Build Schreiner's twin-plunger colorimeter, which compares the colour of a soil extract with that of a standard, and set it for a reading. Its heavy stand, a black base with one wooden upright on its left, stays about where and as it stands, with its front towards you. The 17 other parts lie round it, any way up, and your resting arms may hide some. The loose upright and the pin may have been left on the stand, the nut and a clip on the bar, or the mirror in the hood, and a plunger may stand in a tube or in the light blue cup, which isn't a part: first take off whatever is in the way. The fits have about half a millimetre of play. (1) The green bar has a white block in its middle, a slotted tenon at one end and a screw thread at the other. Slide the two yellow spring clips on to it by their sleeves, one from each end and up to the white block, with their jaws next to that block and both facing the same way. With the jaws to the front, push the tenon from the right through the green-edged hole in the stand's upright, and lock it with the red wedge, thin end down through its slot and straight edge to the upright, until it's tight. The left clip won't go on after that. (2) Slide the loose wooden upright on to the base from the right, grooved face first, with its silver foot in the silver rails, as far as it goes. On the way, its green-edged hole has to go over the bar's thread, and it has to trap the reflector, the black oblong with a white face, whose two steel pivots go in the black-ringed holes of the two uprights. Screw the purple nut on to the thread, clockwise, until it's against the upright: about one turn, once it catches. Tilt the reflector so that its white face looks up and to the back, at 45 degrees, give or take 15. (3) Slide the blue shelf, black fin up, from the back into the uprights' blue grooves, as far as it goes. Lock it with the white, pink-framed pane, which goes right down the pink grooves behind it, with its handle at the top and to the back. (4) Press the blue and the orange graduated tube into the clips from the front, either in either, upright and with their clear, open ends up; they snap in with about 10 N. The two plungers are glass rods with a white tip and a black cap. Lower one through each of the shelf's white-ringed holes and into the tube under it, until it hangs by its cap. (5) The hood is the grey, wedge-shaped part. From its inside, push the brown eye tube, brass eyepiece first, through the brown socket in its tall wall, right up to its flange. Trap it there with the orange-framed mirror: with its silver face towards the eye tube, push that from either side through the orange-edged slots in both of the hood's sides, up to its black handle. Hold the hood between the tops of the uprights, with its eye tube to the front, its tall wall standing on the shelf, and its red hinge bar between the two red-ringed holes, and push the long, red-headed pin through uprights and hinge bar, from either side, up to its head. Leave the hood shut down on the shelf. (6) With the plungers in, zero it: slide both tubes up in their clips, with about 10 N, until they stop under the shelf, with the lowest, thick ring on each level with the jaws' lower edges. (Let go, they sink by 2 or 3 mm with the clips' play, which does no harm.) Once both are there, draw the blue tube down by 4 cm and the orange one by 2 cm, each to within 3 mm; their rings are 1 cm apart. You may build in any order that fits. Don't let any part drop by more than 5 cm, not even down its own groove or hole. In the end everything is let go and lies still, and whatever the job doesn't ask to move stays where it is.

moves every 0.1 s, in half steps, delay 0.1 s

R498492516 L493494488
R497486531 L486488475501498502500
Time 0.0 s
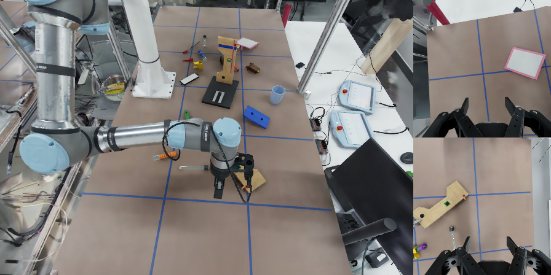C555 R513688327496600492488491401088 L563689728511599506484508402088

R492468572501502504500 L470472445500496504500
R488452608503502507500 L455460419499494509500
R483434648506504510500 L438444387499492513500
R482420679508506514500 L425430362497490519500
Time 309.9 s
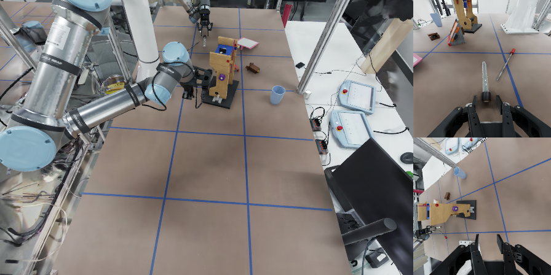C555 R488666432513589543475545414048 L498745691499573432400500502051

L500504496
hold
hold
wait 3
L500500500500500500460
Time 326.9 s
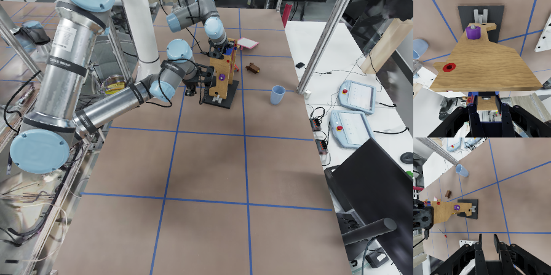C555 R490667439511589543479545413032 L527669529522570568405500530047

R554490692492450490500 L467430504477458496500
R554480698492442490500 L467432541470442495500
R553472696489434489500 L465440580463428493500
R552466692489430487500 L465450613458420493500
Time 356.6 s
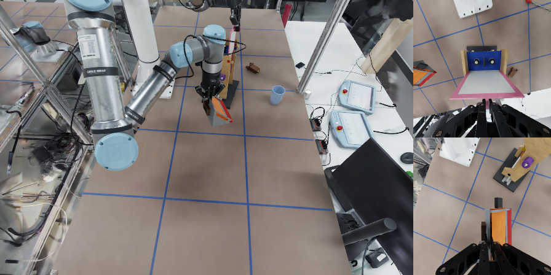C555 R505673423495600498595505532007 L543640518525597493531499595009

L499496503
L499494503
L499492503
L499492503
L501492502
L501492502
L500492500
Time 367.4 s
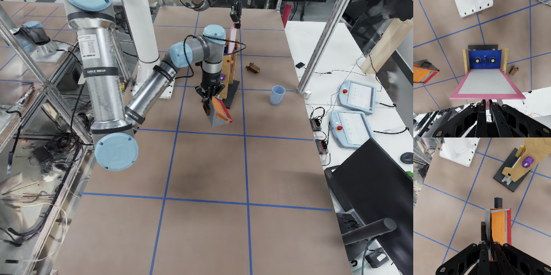C555 R505673423495600498595505532007 L543636518526596489532502595009

L500510504
L501512502
L501514502
L501514502
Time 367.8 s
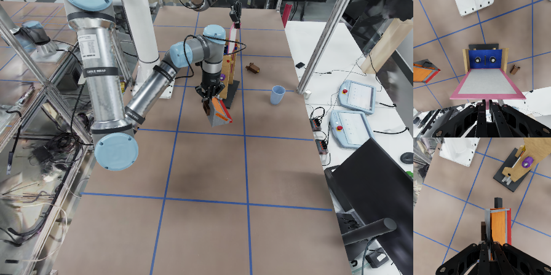C555 R505673423495600498595505532007 L543637519527595487533503594009

L500514500
L500514500
L500516500
L500520500
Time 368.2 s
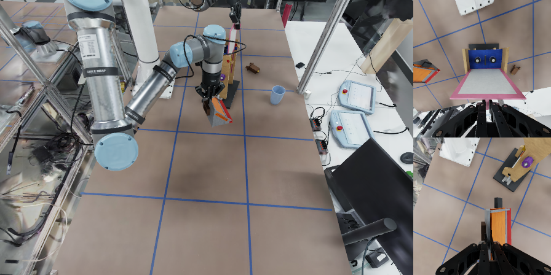C555 R505673423495600498595505532007 L543638519527595487533504594009

L500524500
L500528500
L498532501
L498536501
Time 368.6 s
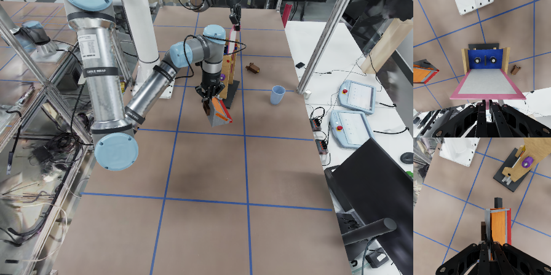C555 R505673423495600498595505532007 L544640519527595487533504594009

L500500500
L500500500500500500491
L501496502
L499494503
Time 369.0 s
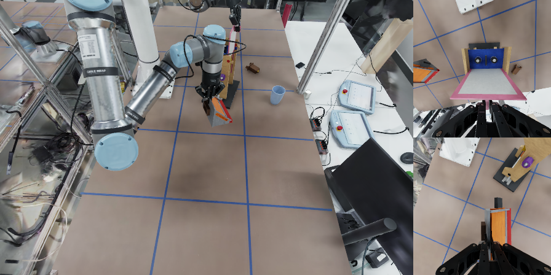C555 R505673423495600498595505532007 L544640518528595486533504594010

L501496502
hold
L501498502
L503500501
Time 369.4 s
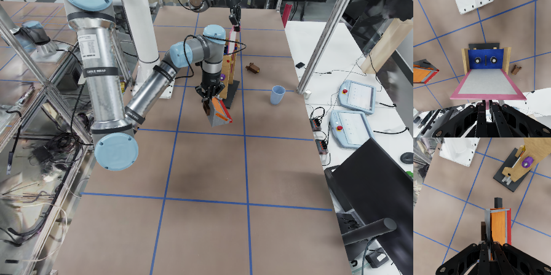C555 R505673423495600498595505532007 L543640518528595486533504594009

L503502501
L503504501
L503504501
L503506501
L503508501
L501508502
L501510502
L500510500
L500510500
L500510500
L500510500
L500510500
L498510501
L498510501
L498510501
L498508501
L498508501
L498508501
L499508503
L499508503
L499508503
L499510503
L501512502
L501512502
L501512502
L500512500
L500512500
L498512501
L498512501
L496510501
L496510501
L495510504
L495510504
L496510506
L498510505
L498510505
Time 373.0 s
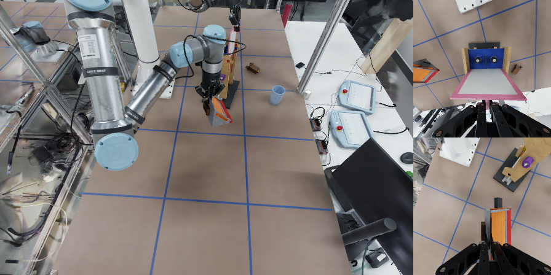C555 R505673423495600498595505532007 L543641518529595486533504594009

L500508500
L500510500
L500510500
L500512500
L500512500
L501514502
L499514503
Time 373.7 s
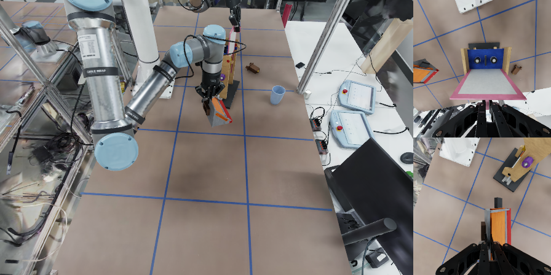C555 R505673423495600498595505532007 L543641519528595486533504594009

L499514503
L497512503
L498512505
L498512505
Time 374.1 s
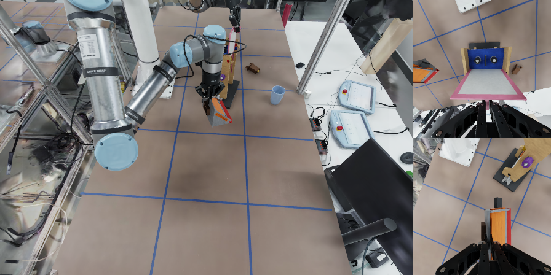C555 R505673423495600498595505532007 L544642519529595485534504594009

L498512505
L497510503
L497510503
L496512501
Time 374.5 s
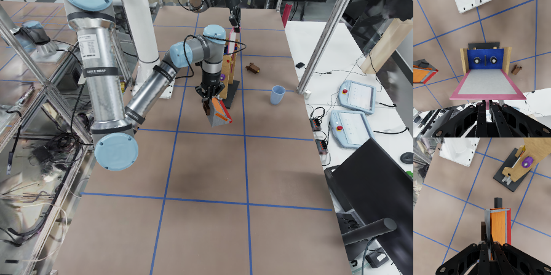C555 R505673423495600498595505532007 L543642519528595486533504594009

L498510501
L498510501
L500508500
L501508502
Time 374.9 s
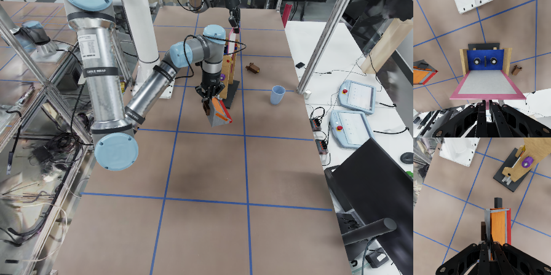C555 R505673423495600498595505532007 L543643519528595486533504594009

L501508502
L501508502
L502508499
L502508499
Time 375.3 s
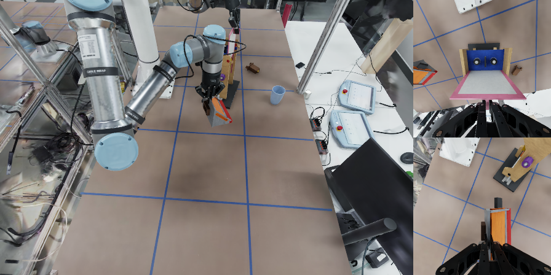C555 R505673423495600498595505532007 L543644519528595486533504594009

L502508499
L502508499
L500508500
L501508502
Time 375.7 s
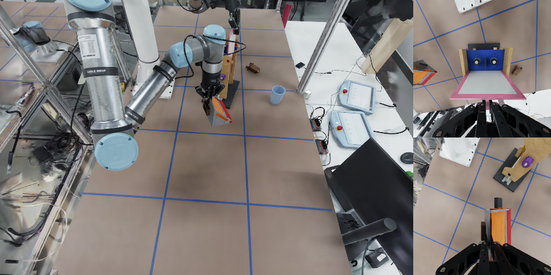C555 R505673423495600498595505532007 L543645519528595486533504594009

L501506502
L501506502
L500506500
L500506500
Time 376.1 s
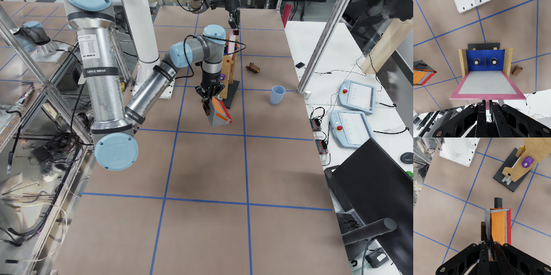C555 R505673423495600498595505532007 L543646519528595486533504594009

L500506500
L500506500
L502506499
L502506499
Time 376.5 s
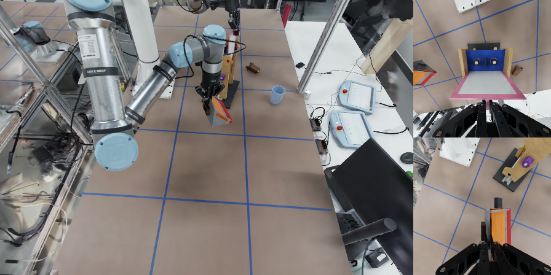C555 R505673423495600498595505532007 L543646519528595486533504594009

L502506499
L500506500
L501506502
L501504502
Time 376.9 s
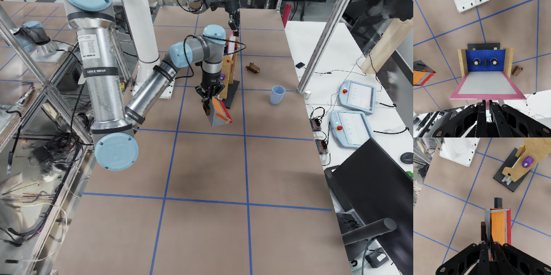C555 R505673423495600498595505532007 L543647519528595486533504594009

L500504500
L500504500
L500504500
L500504500
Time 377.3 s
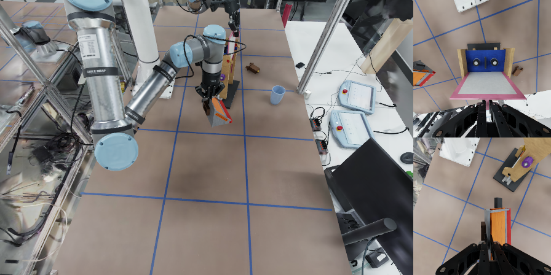C555 R505673423495600498595505532007 L543648519528595486533504594009

L500504500
L500504500
L500506500
L500506500
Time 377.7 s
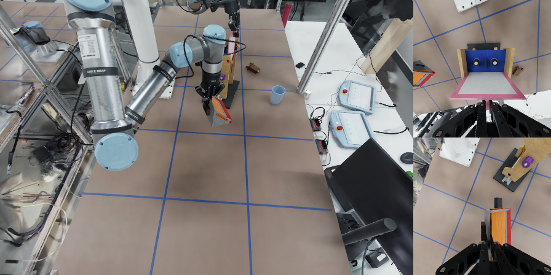C555 R505673423495600498595505532007 L543649519528595486533504594009

L500504500
L502504499
L502504499
L503504501
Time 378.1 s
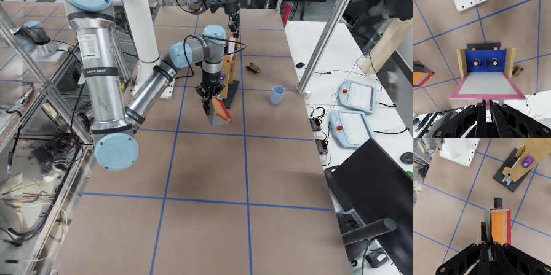C555 R505673423495600498595505532007 L543650519528595486533504594009

L501502502
L501502502
L500502500
L500502500
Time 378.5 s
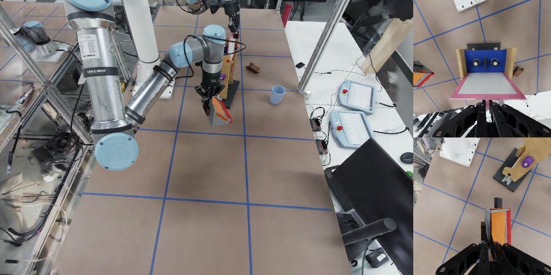C555 R505673423495600498595505532007 L543650519528595486533504594009

L500502500
L502502499
L502502499
L502502499
